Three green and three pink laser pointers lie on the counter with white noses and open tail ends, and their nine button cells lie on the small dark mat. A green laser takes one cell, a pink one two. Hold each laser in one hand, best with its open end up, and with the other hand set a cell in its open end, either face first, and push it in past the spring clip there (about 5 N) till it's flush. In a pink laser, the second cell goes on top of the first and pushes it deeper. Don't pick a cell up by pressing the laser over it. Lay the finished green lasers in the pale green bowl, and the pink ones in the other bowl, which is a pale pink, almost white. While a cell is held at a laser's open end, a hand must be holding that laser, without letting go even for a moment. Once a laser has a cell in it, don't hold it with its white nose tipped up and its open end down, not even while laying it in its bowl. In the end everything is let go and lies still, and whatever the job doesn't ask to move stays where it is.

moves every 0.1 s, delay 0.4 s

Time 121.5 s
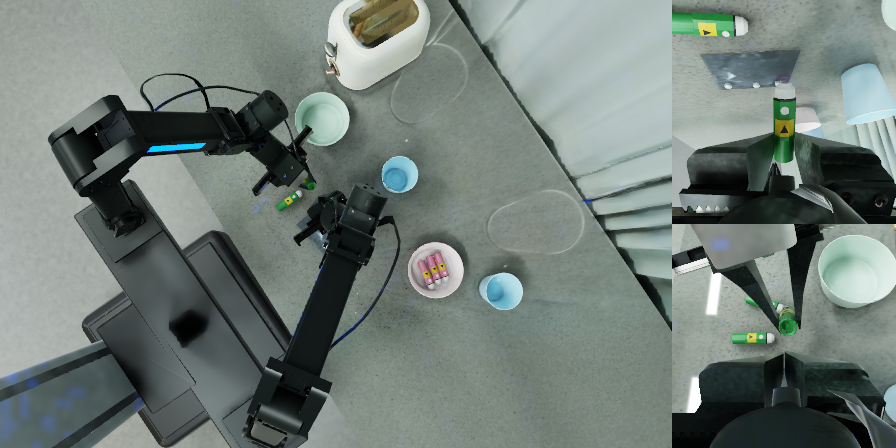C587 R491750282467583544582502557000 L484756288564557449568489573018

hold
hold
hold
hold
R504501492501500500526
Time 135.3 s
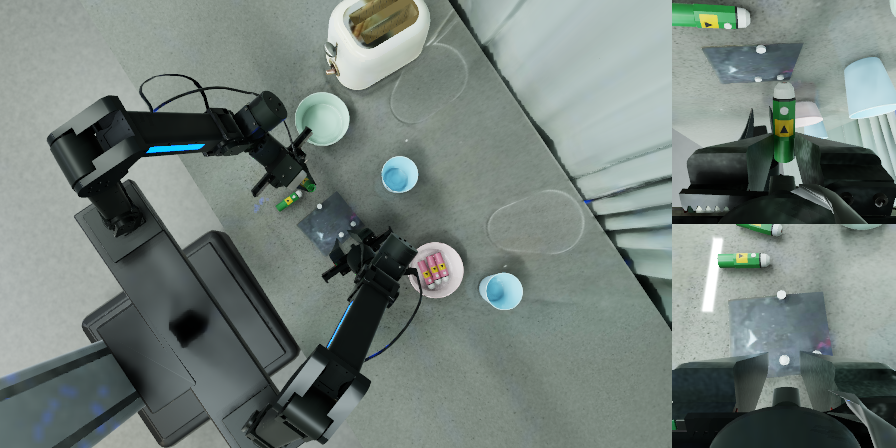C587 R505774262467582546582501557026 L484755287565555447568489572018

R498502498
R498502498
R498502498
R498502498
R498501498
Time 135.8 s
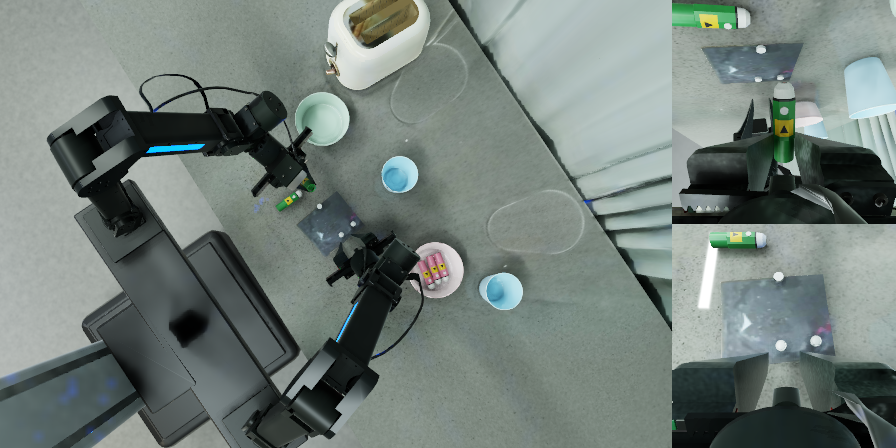C587 R506776261468582547582500557026 L484755287565555447568489572018

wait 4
R497501504496500497500
R495502508491500494500
R494504511482500487500
R496506509475501482500
R499509502472501481500
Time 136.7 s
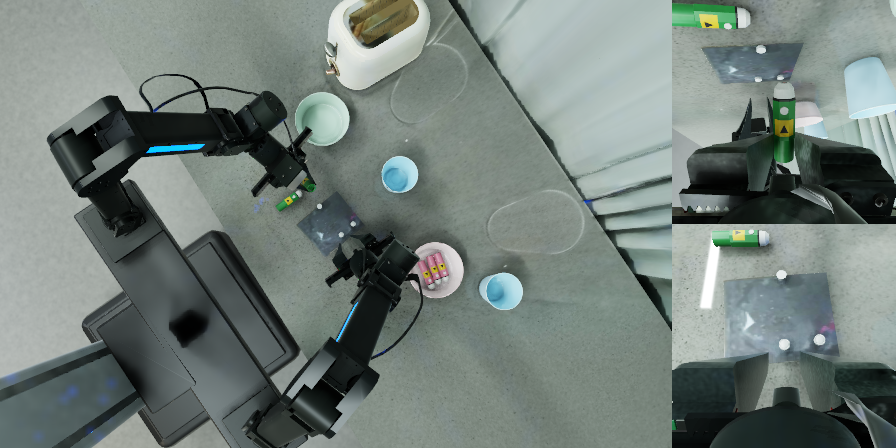C587 R505777261468583545582500558026 L484755287565555447568489572018

R502510496473502482500
R504510492478503485500
R503508493482502488500
R503509495489502493500
R503510496495501496500
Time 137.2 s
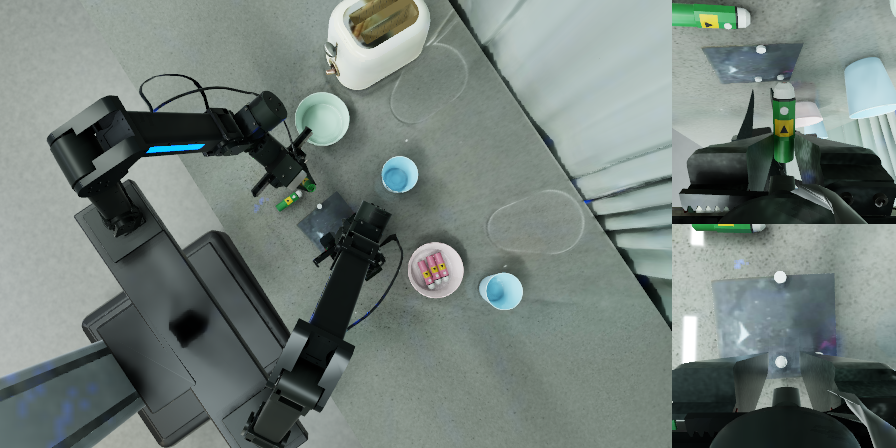C587 R502779266489598514580500559026 L484755287565555447568489572018

R503507497
R503503499
R503501499
R503501499
R503501499
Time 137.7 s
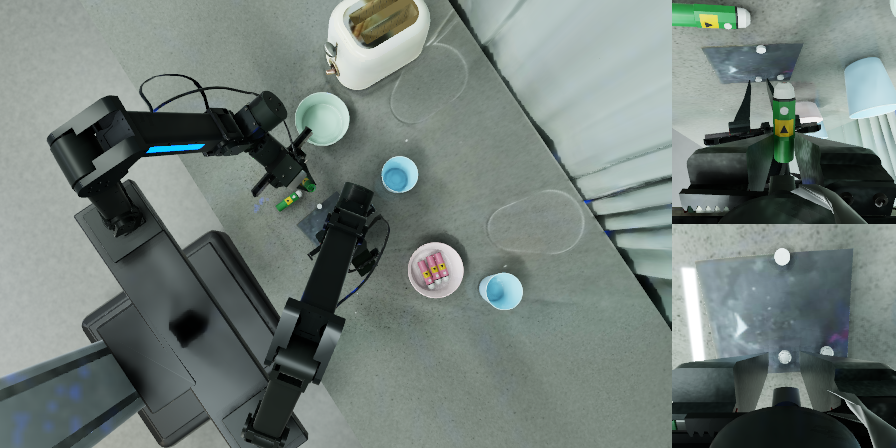C587 R502783265498600500581502559026 L484755287565555447568489572018

R503501499
R502500499
hold
hold
hold
R500500500500501500474
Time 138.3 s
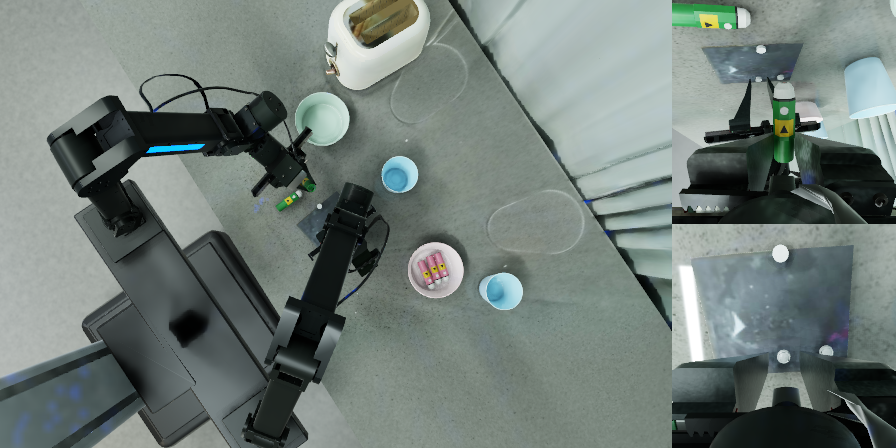C587 R503783264499600499581501558026 L484755287565555447568489572018

R500500500500501500474
R500500500500500500487
R500500500500500500491
R500500500500500500491
R500500500500500500491
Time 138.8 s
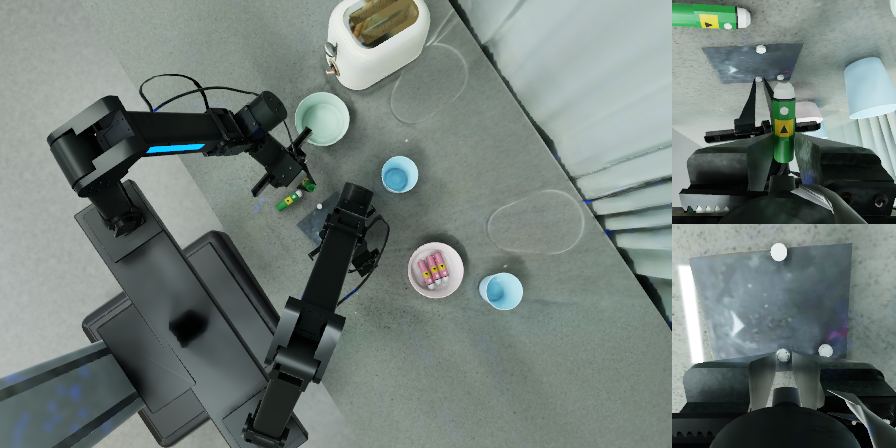C587 R503783264500600499582501558010 L484755287565555447568489572018

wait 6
R500491500
R500483501
R496468506507500505491
R493458510513500509491
R487449515520499515491
R483447519524499518491
R480451523525499519491
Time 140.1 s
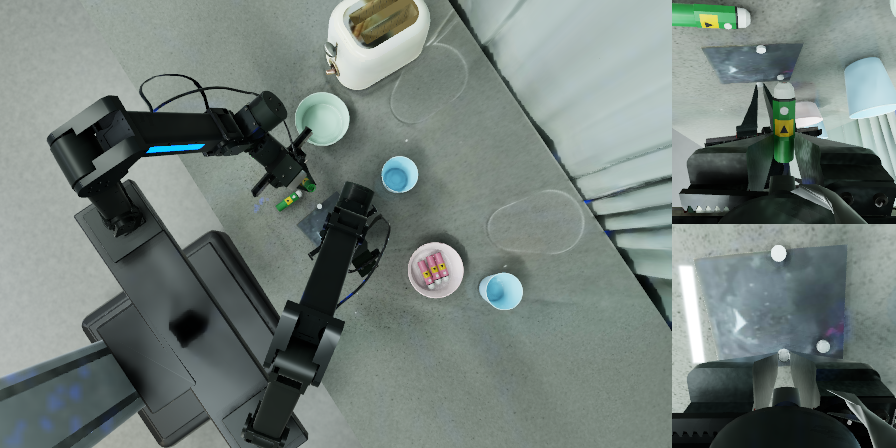C587 R503778265499600501582500557010 L484755287565555447568489572018

R479456526524499518491
R479468525519499514491
R480475526515499511491
R483486522508499506491
R486492518504499503491
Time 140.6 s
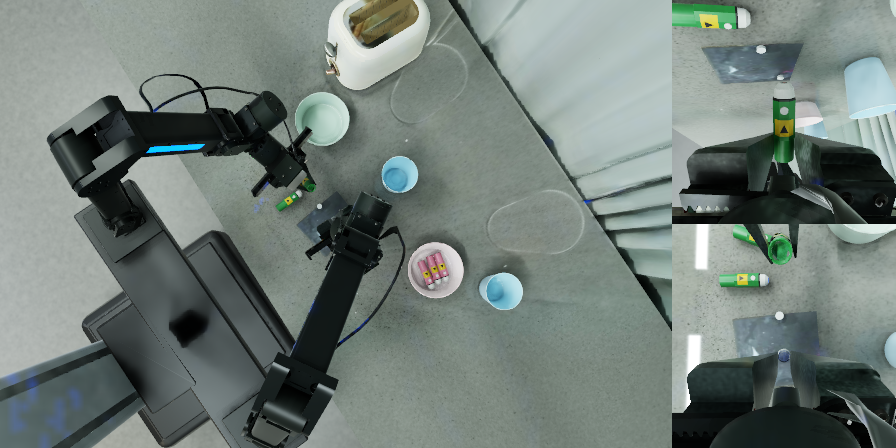C587 R497755274475590535582500557010 L484755287565555447568489572018

R492496511
R496497505
R499497503
R499497503
R499497503
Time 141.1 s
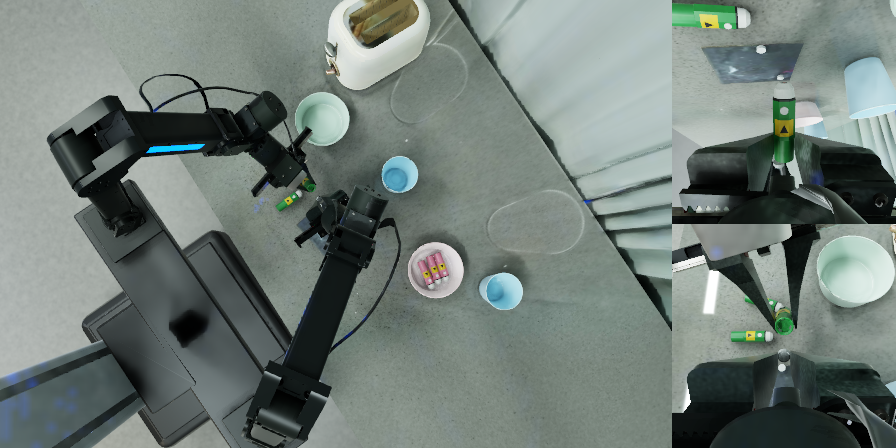C587 R491749281468584545582501558010 L484755287565555447568489572018

R499497503
R499498503
R499498502
R499499501
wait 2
R494500507
R488500513
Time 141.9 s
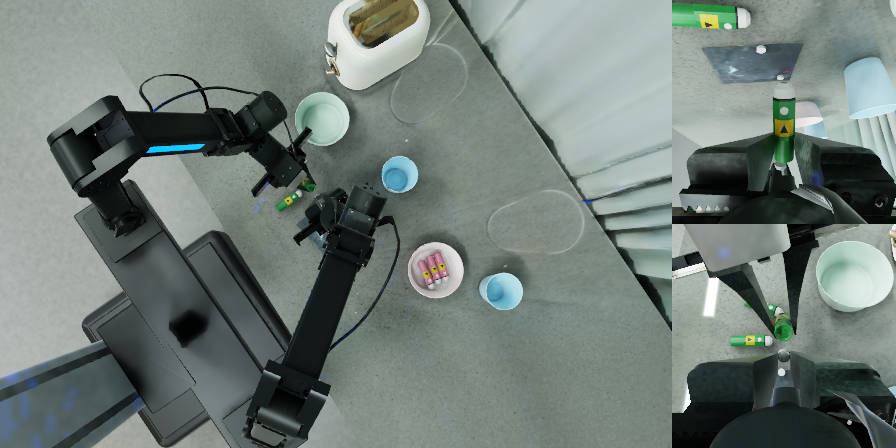C587 R491749282467583546582500558010 L484755287565555447568489572018

R490504510
R497507504
R503508500
R502508499
R501506500
R500504501
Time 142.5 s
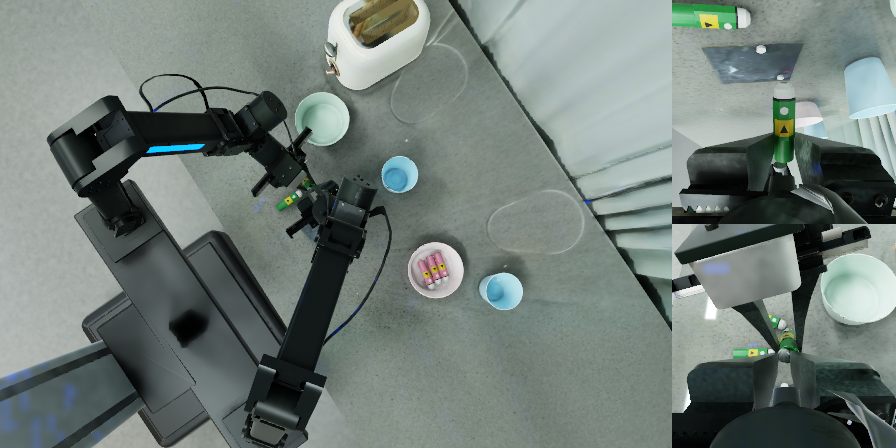C587 R487749286466582546581501558010 L484755287565555447568489572018

R499503501
R498502502
R498502503
R497501503
R497501502 L501498499
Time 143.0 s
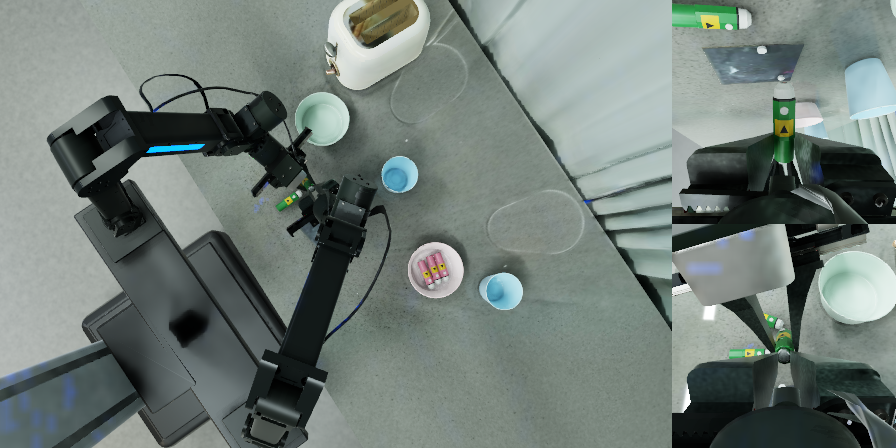C587 R487750287467582546582500558010 L484755287565555447568489572018

R497501501 L501498498
R497500501 L501498498
R497500501 L501498499
R497501501 L501498499
R497500501 L501498499
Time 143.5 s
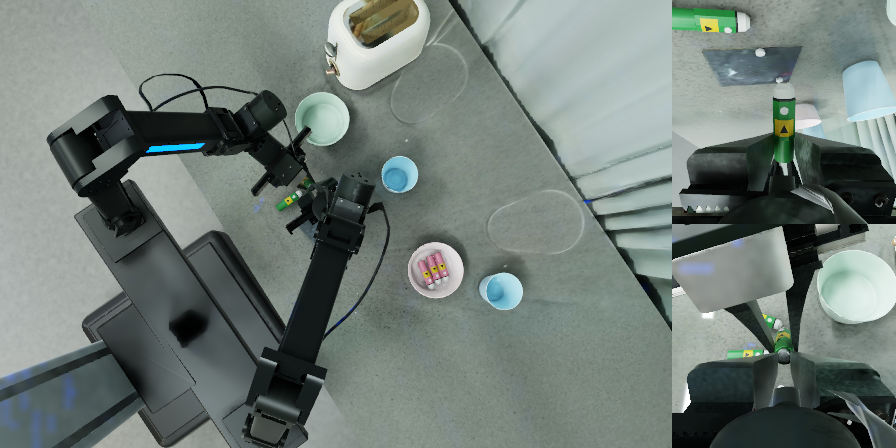C587 R487751287468583546582500557010 L484755288565556448567489573018

R497500501 L501498499
R497500501 L501498499
R498500500 L501498499
R498500500 L501498499
R498500500 L501498499
L501498499
R498500500 L501498499
L501498499
L501498499
R500501498 L501498499
R502502496 L501498499
R502501496 L501498499
R502501496 L501498499
R502501496
R502502496
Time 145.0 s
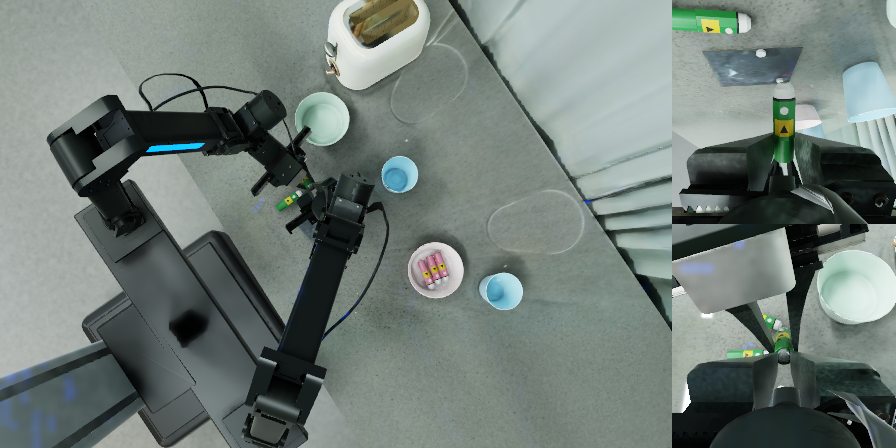C587 R487751288468583546582500558010 L484755288565556448567490573018

R502502496
R501502496
R501502496
R501502497
R501502497
R501502497
R501502498
R501502498
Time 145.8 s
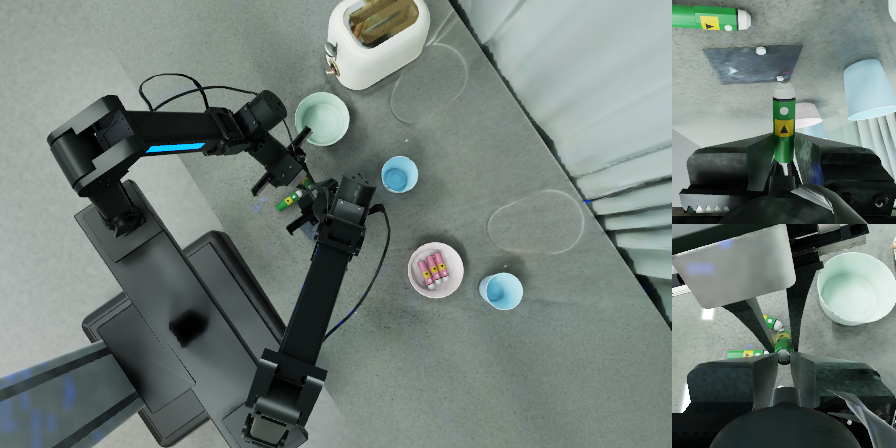C587 R487750287467582547582500558010 L484755288565555448568489573018

R501502498
R501502499
R501502499
R501502499
R501502499
R501501499
R501501499
R501501499500501500514
R501500500500501500506
hold
R504500501
R503500500
R503501500
R503498499
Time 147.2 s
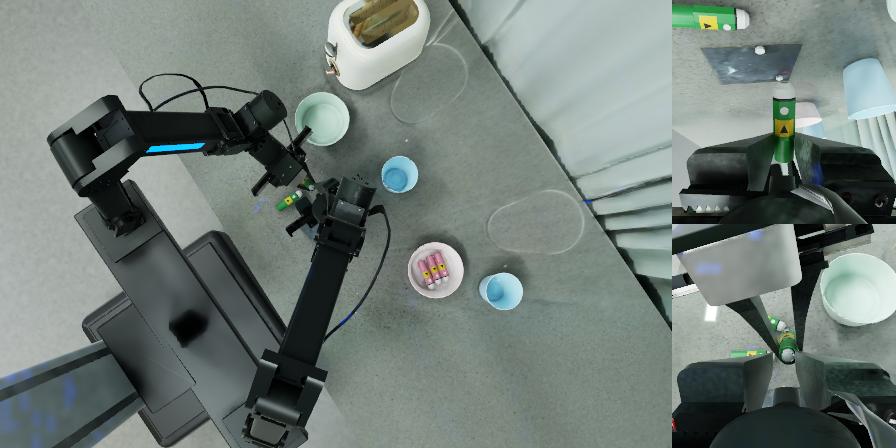C587 R487750287466582547581501558017 L484755288565555448568489573018

R504496498
R504495498503500501500
R504493498506500504500
R502493500512500507500 L499502501
R501493501515500509500 L499503502
R501493502515500510500 L499503503
R502493503514500509500 L499503503
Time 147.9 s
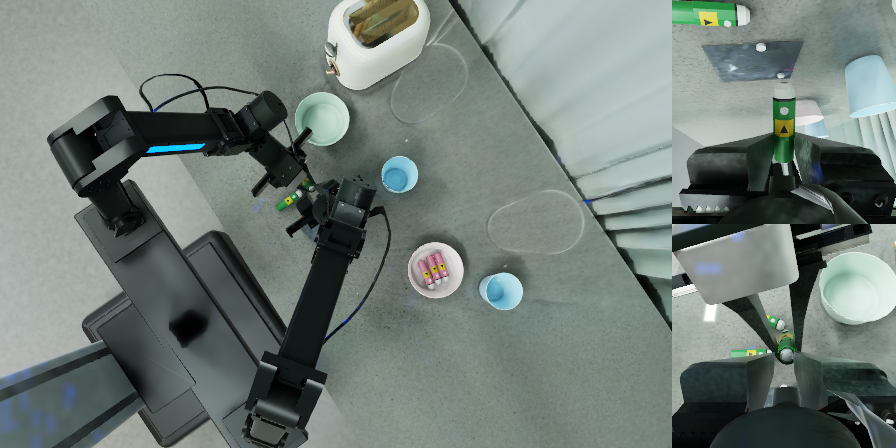C587 R487750286465580548582501558016 L484754287565554446569489572018

R502493503509500505500 L499503503
R502493503505500502500 L499503503
R502493503503500500500 L499503502
R502492503504500500500 L499503501
R500491504504499501500 L499503500
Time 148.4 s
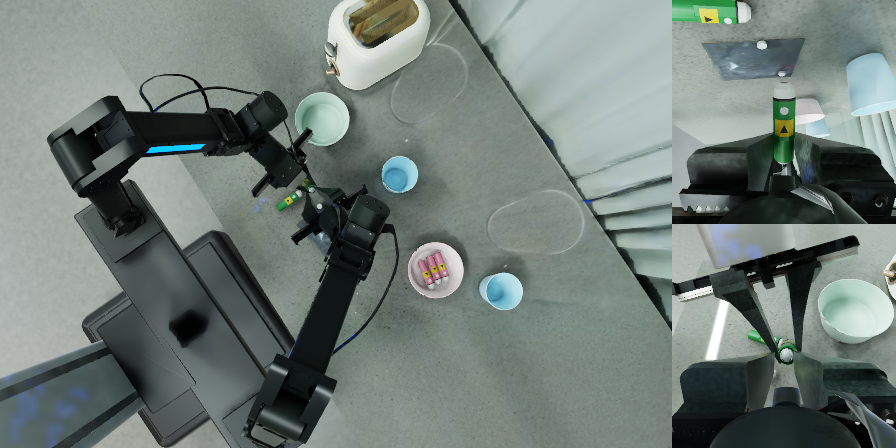C587 R487749285455565561582502558016 L484754287565554446569489572018

R501490504504499500500 L499503500
R500490504504499501500 L499503500
R500492503503499500500 L499502499
R500496502 L499502499
R500498501
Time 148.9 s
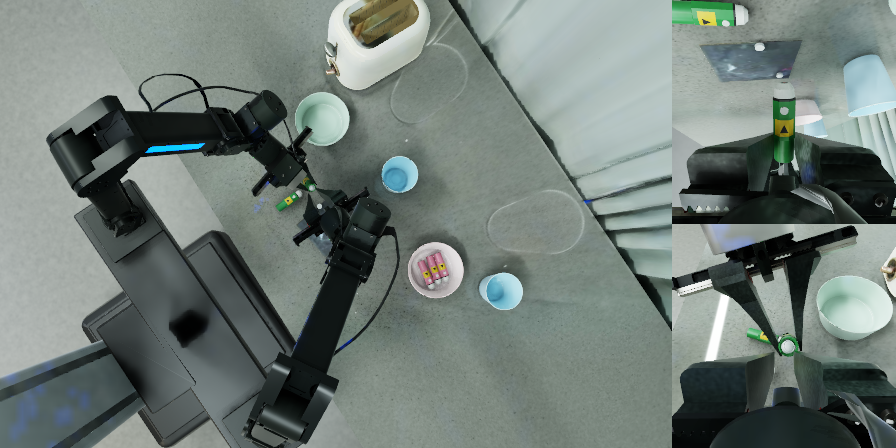C587 R488750285456566561582502557016 L484754288565554447568488572018

hold
hold
hold
R500500500500500500491
R500500500500500500491
